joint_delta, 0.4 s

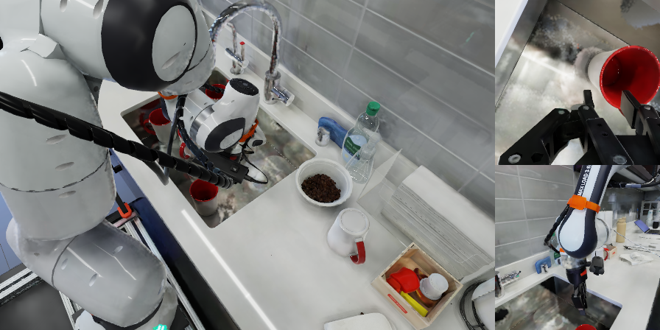R joints 23 15 4 -149 17 153 -20, 330 189 0, -23 5 -97, -49 85 16, 33. Camera 90 -270 805, 34 47 -82, 81 -59 0

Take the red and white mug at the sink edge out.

R548569488487481604555499
